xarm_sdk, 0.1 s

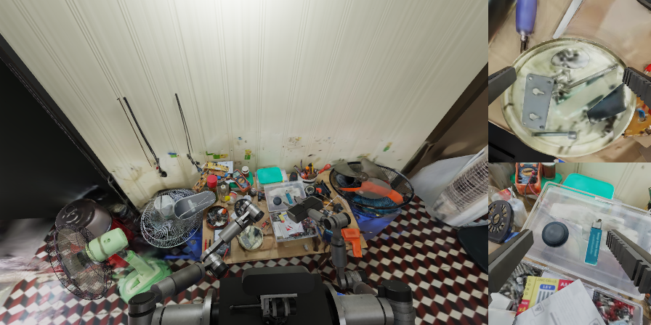R 533 -190 253, 74 30 -60, 44 -90 8, 62. L 461 60 68, 4 4 -100, 65 -76 0, 92. Camera -68 65 1294, 65 -1 -76, -4 -100 -2
right.set_servo_cartesian([533.3, -190.0, 253.4, 172.5, -52.5, 31.8])
right.set_gripper_position(570)
left.set_servo_cartesian([461.3, 60.1, 68.5, -179.9, -3.2, 40.4])
left.set_gripper_position(850)

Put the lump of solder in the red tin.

right.set_servo_cartesian([531.6, -188.6, 248.6, 173.0, -52.5, 31.5])
right.set_gripper_position(575)
left.set_servo_cartesian([462.4, 60.2, 67.6, -179.9, -3.2, 40.4])
left.set_gripper_position(486)
